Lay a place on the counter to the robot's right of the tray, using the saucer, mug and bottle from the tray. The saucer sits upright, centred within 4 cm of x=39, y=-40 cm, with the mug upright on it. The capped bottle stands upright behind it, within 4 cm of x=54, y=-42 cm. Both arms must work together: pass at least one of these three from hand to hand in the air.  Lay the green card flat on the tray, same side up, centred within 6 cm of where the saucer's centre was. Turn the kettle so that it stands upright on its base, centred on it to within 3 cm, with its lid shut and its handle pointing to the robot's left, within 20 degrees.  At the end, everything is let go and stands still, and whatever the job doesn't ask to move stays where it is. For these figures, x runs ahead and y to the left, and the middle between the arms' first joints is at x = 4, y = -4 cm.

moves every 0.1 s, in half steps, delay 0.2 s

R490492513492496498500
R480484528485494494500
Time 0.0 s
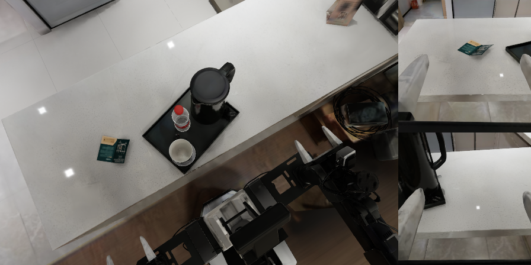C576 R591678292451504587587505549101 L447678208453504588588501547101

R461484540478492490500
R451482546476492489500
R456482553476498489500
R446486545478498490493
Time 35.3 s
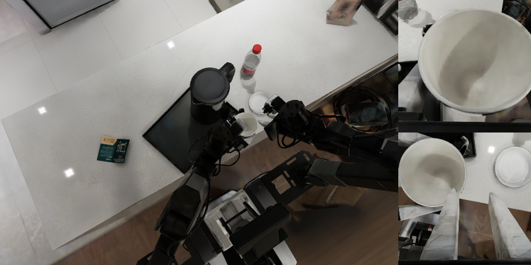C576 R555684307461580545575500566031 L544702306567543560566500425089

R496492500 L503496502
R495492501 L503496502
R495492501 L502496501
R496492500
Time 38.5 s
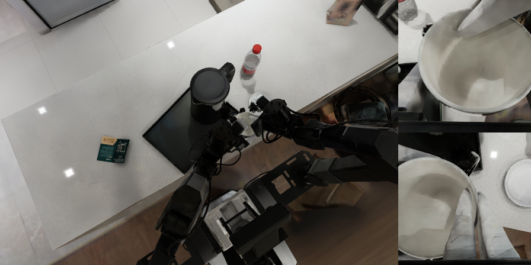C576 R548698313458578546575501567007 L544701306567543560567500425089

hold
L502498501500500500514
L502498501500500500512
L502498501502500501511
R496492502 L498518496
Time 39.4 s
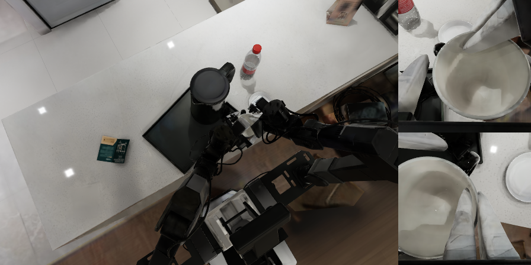C576 R549700313460580544575500567007 L545698307568540561567501425101

L498506499
L480502482
L460502466
L443500454
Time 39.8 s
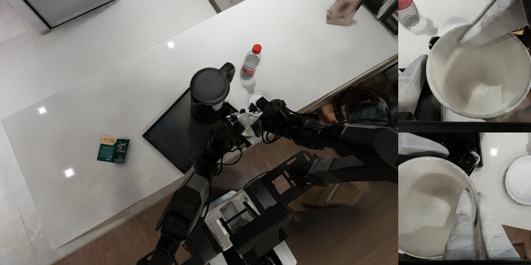C576 R549699313459579545575501567007 L544700306568542561567500425101

L441488455503500502500
L440490452
L460492466
L454496472503498506495
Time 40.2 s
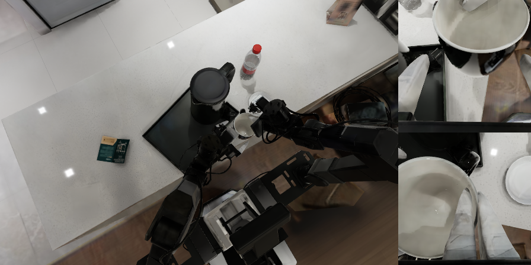C576 R549699313459579545575501567007 L533701297567543561567501425101

L442498472505498512495
L428496468504494514500
L447494479504496509500
R507502511 L449494480506496510495
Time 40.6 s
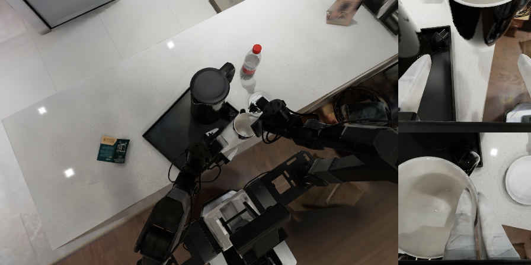C576 R549699313459579545575501567007 L523702291563547562568507427096

R516502521 L438500479505496515495
R521502528 L426502476504494516500
R516504521 L444498484503494511500
R523506529 L445498483503496511494
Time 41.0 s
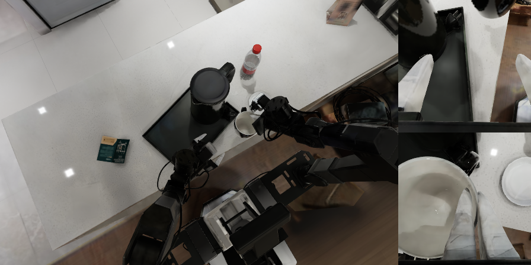C576 R551699316459579545574501567007 L511703287557551565568516428092

R530508540 L437502480505496515494
R539510552 L425502478504494516500
R528506539 L447500484503496511500
R527506541 L446498485504496509494
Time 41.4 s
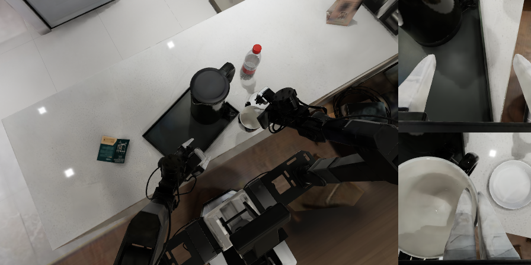C576 R556700322458579544573501568007 L499704284550554568568524431086

R532506546 L436502482505496515494
R542510556 L425502478504494516500
R530508540 L447498484503494511500
R530510540 L447500484503494511495
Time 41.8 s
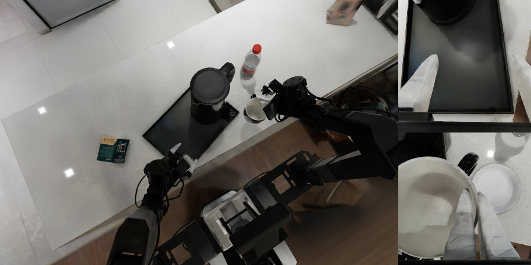C576 R562700331458579545574501568007 L487705280542557570567533433080

R532512546 L437502480505496515495
R541514553 L425504478505494515500
R529512537 L447500484504496509500
R523518529 L447500484503496511494
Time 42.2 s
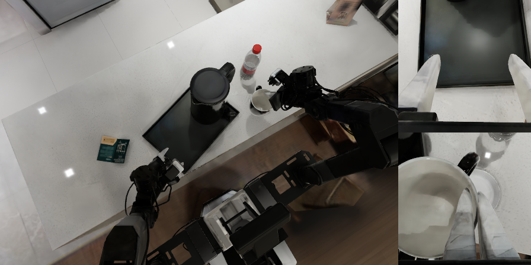C576 R568701340458579545574500567007 L475706277534559573566540436076

R522524526 L439500481505496515494
R524530530 L426504476504494516500
R519522523 L448502482503496511500
R511522513 L447500484504494509495
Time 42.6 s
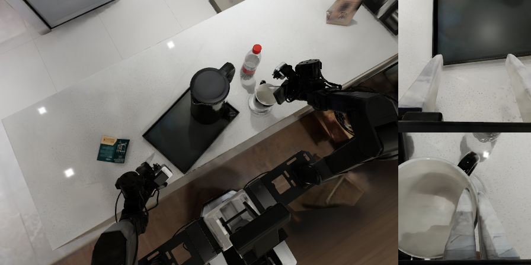C576 R572705345459579545574501567007 L463707273527561575562548439070

R507522508 L439500481505496515495
R506528506 L425504478504494516500
R505524503 L447502484505496512500
R503514499 L447502484505496512494
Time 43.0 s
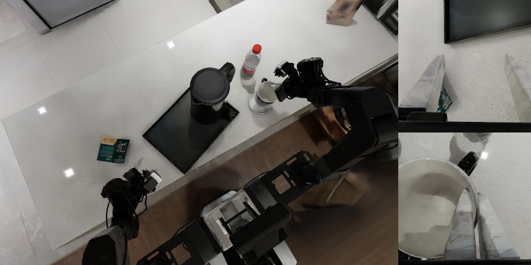C576 R574708348459579546575500567007 L451708269519561577559555441066

R501508498 L439504481504496514494
R499506497 L424504480505492515500
R499506497 L446502485503494511500
R500506496 L452506484501496510495
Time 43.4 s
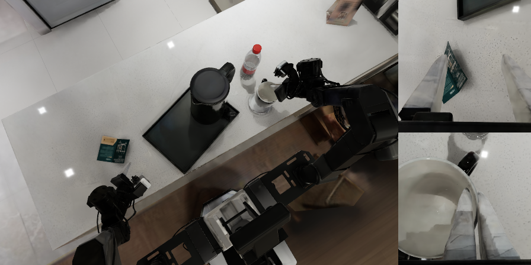C576 R574709349459579546575500566007 L439708266511560580555563445060

R500506496 L451504486503498511495
R499504497 L449506485503496511500
L459504488502496508500
L468502491503496506500
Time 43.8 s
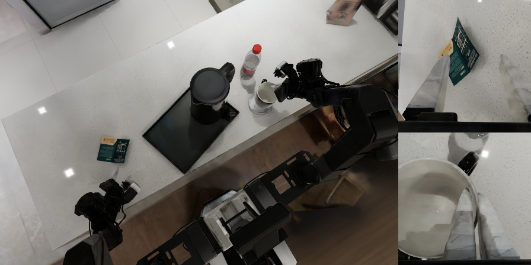C576 R574709348459579545575501567007 L430710263504559580551568447055

L480502495
L484502496502500504500
L484502496
L484500496500500504500
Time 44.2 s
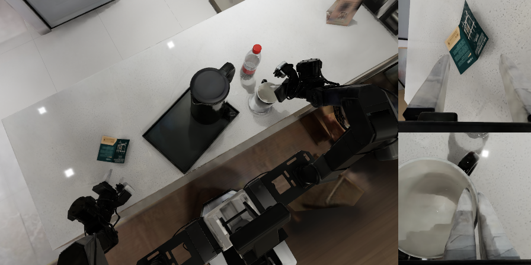C576 R574709348459579545575501567007 L425710262501558581549570449055

L486500497
L485500498502498504500
L483500497
L490502497501500503500
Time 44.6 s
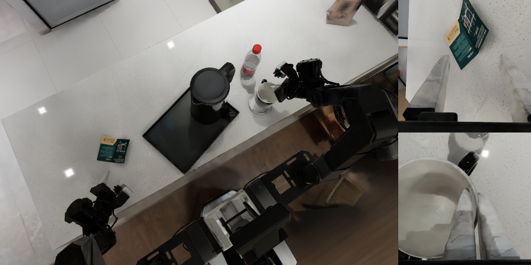C576 R574709348459579545575501567007 L422710260499558581548571449055

L494500499
hold
hold
hold
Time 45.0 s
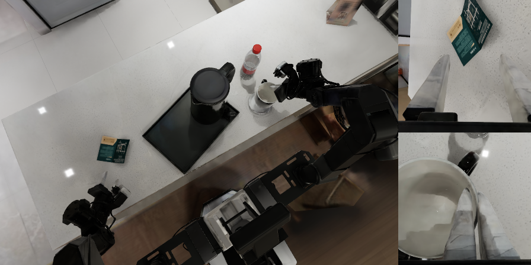C576 R574709348459579545575501567007 L421711260498558581548572450055

hold
R502514501 L500514512
R502526501 L501532523
R503534499 L502556533
R502534497 L503568539498498499500
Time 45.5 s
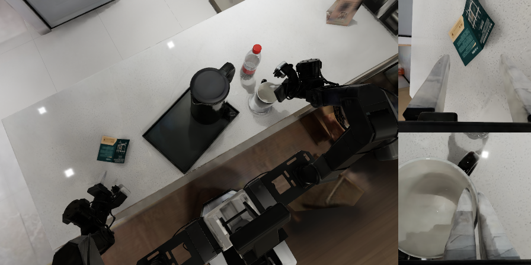C576 R574711349458579545574501567007 L420712262498557582547573450055

R503520499 L505552528
R503508499500502500514 L506550529
R503502499501502498511 L502552538
R503502499501500498520 L503544543
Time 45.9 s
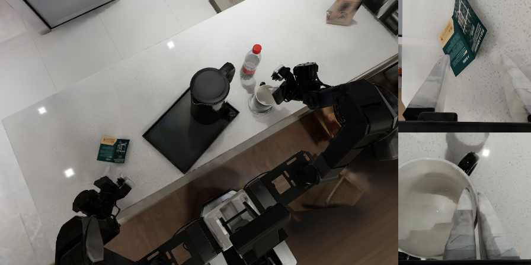C576 R574715348458579545574501567009 L420722268497557582547573451055

R503504495498500499513 L506534538
R510482487498502499510 L503514539
R516458479 L500502541
R505436480506500506506 L501500535
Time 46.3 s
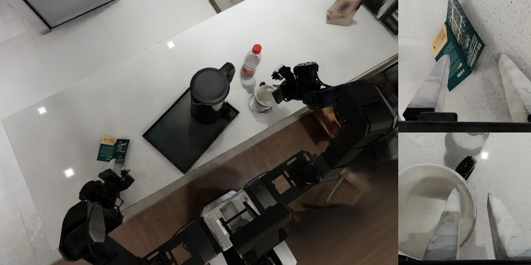C576 R574714348459579545575501567030 L420729276497558582547573450055

R491428483513498510505 L503502532
R488444484511498509500 L503502523
R465458489514496515500 L502494513499500497472
R442468492519494523500 L502490504499498497472
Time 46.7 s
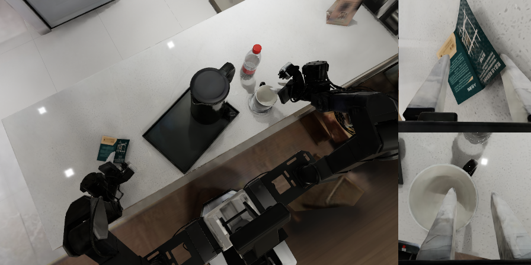C576 R574701346454573551574500567035 L420728282497557582547573450055

R454482492516494516500 L502488501500498500485
R452484491517496514500 L501478503502500501481
R438480495521496519500 L503474502500500500482
R447486493516494516500 L502474504502500501491
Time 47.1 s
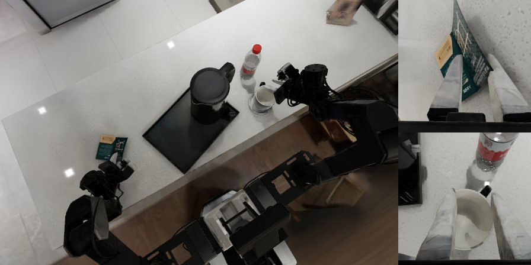C576 R565695345444559558573501568035 L420728282497559581548572450020

R449492492514494515505 L501470505502500501489
R440486496519496520505 L501468503500500500490
R448492494514494515500 L504474500500500500495
R449494492514494512500 L508490493
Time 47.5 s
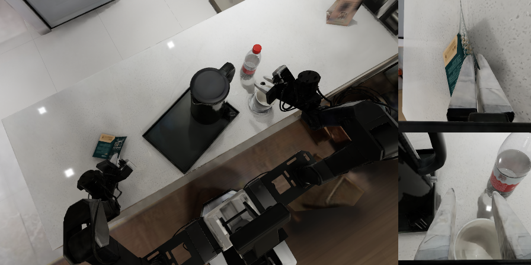C576 R553689345435540564571501571039 L418720284496556583547574452002

R446488497516496516500 L506490497
R453492494513494514500 L505492499
R471504495507498508500 L504478500
R479502497504500505500 L504466500
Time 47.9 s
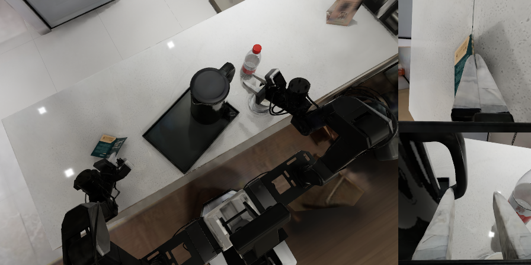C576 R543685345429526566568501573040 L419718282497557582548573451001

R479504497502498504500 L504460500
R485502498502498504500 L502464504
R494506499 L502470504
R498506499 L502476504
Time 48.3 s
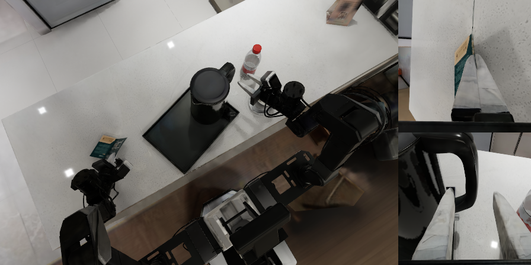C576 R539684345428520566567501574040 L420713282497558581548572450001

R501508498 L501476503
R501508498 L501478503
R501508498 L501480503
R500508500 L501478503
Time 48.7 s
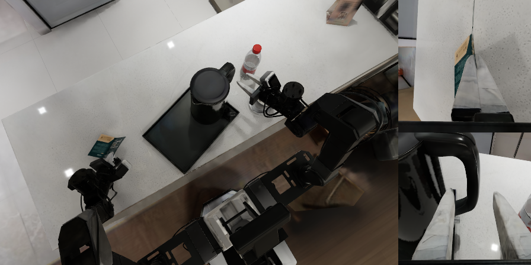C576 R539684345427520566567500574040 L420710282497559581548572450001

R500506500 L502484501
R498504499 L502488501
L502494501
L502496501
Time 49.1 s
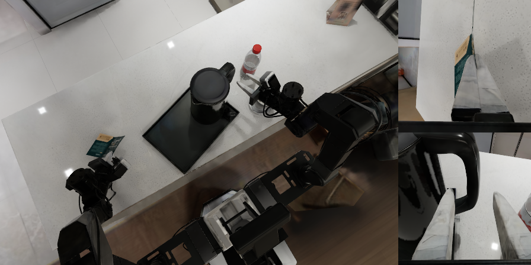C576 R539685345428520566568501574040 L420708282497558581548572450001

L502496501
L501496503
L501498503
L502498501
hold
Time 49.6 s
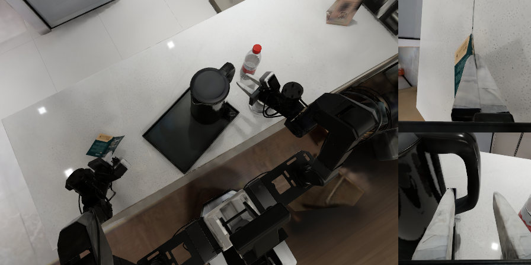C576 R539685345428520566567501574040 L420707282497558581548572450001

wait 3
R488504514
R475508527
R465510538
R461510540
R459510539
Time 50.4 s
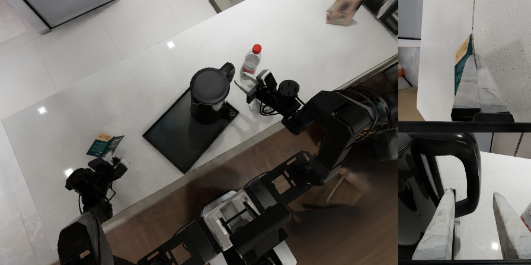C576 R536687348428521566568501574040 L420707282497558581548572450001

R461510536
R467508530 L527500501500504500500
R472506525 L553500500500508500500
R482502515 L573496500500512500500
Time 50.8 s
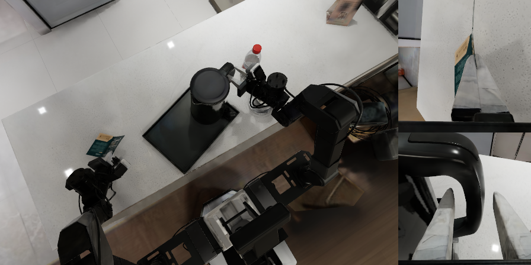C576 R528689355428521566568501574040 L421707283497558581548572450001

R494500506 L577496498500512500500
L579496499500512500500
L551498499500508500500
R499498502500500500493 L551498499500510500500
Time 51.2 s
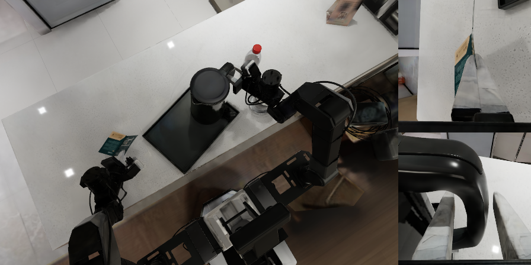C576 R526689357428521566567501574040 L435707283503558581544572447001

R499498502500500500493 L560498500500510500500
R500498500500500500495 L581498500500512500500
L557498500500508500500
R500500500500500500466 L556496499502510501500
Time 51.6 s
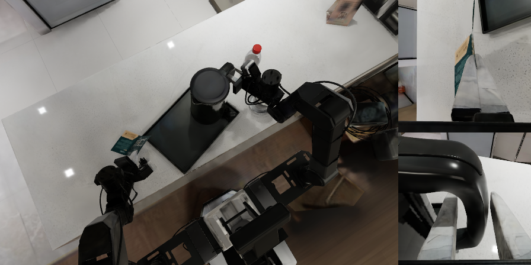C576 R526689357428521566567501574033 L447706283508559581541572444001

R500500500500500500467 L563496499502510501500
R500500500500500500479 L579496499500514500500
R500500500500500500478 L558498499500510500500
R500500500500500500478 L556496499501508498500
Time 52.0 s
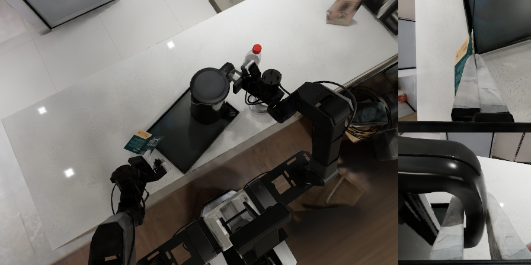C576 R526689357428521566568501573022 L459706283513558580537572441001

L565498498500510500500
L579496499502514501500
L556496499500510500500
R500488500496500502490 L555502501500510500500
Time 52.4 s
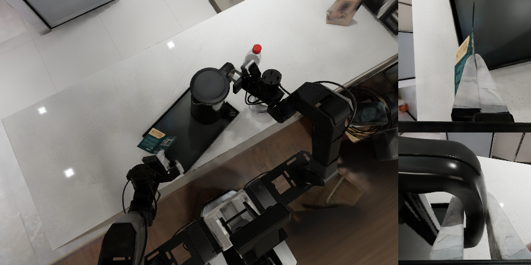C576 R526689357428521566568501573022 L472705283518558579533572439001

R500478500495500504490 L564508502500510500500
R500470500493500508490 L573510500503514499500
R498450499498500508490 L551524499500510500500
R496434500502498508490 L525532500
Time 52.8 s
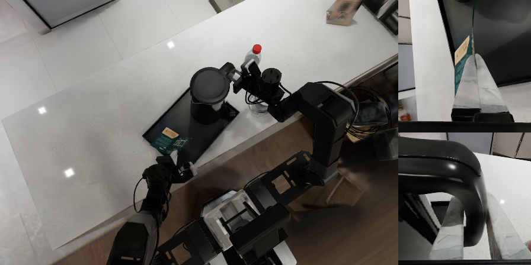C576 R527690357429525566568503573022 L484706282524557578529573438001

R493422501506498510490 L513534501
R491414504511498513490 L511530497
R492412507514500515490 L508522498498502499500
R491412508516500516490 L504520498
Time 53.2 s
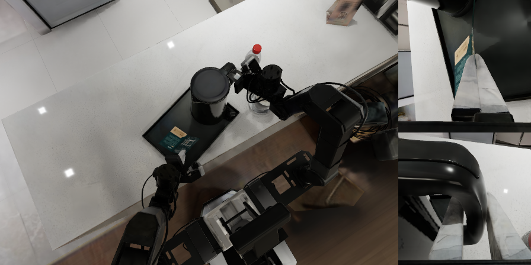C576 R528689356430532564568505573023 L488710283526557578528573438001

R491416508516498516490 L501520498
R492418507514498515490 L501522498
R492418507514500515490 L501522498
R492418507516500516490 L501522498
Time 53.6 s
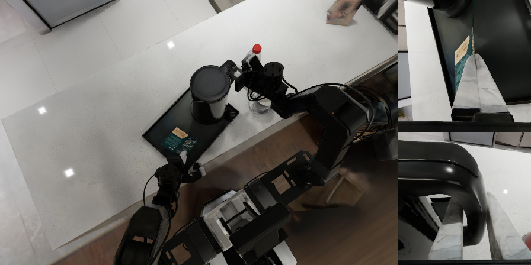C576 R527685356429532563568505573023 L488713283526557578528573438001

R493418508515500518490 L499520497
R492424507513500517490 L499514497
R492430507514500515490 L500508500
R492432507514500515490 L500504500
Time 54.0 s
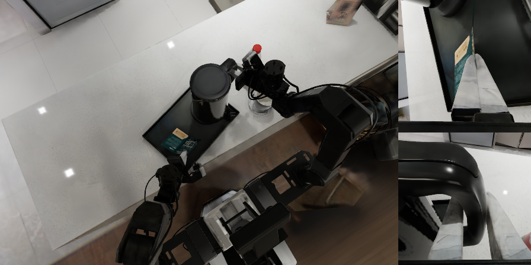C576 R527683356430531564568505573023 L488715283526557578528573437001

R493434505514498515490
R493434505514498515490
R493432505514500515490
R494444506513500514490
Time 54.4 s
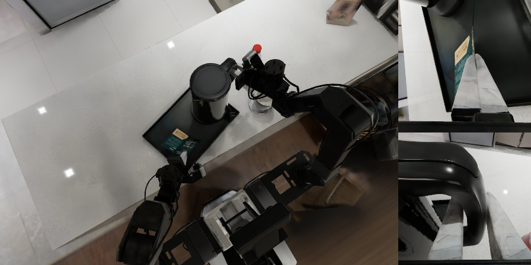C576 R527681356429530563568505573023 L488716283526557578528573437001

R496468502507500508490
R497492501
hold
hold
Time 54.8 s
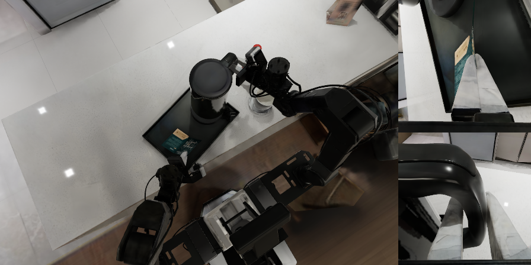C576 R526674357427522565568505573023 L488716283526557578528572437001

hold
hold
hold
L500510500500500500517
L500520500500500500517
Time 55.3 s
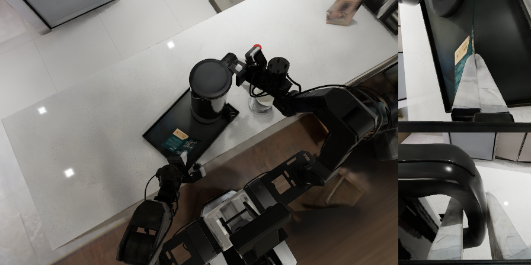C576 R526674357428523565568505573023 L488716283526557578528572437001

L499536497499500502529
L499544497497500501519
L500548496497500501524
L500544496497500501516
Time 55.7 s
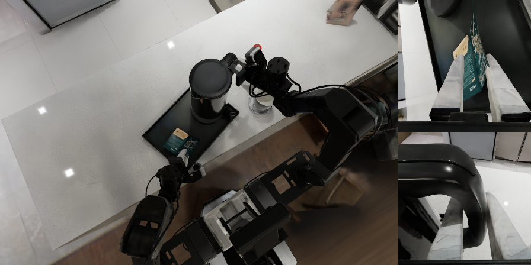C576 R526674357428523565568506573023 L488720283526556578528573438034

L492528474497500501508
L485508454
R492500491500492500490 L484474456
R482500483500484500490 L489442471
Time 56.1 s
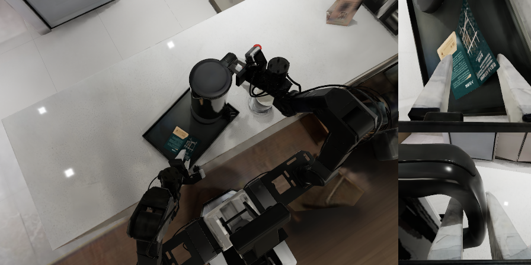C576 R526674357428523565568506573023 L487726279526557578528572437050

R484500484500486500490 L495440488
R477504480501482498490 L493434508501504489500
R468506471501472498490 L491434520495506481500
R470508472498474499490 L484434528500502484500
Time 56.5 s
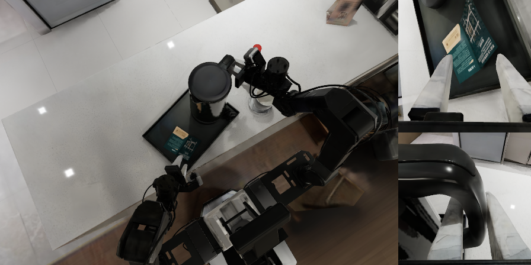C576 R523673354421521558560505580023 L486719274530560574528569433050

R467510470498472496490 L485440538499504477500
R459510463498466496490 L483452541493508468500
R451510456498460496490 L472454553490506465500
R450512455498460496490 L470456557490506465500
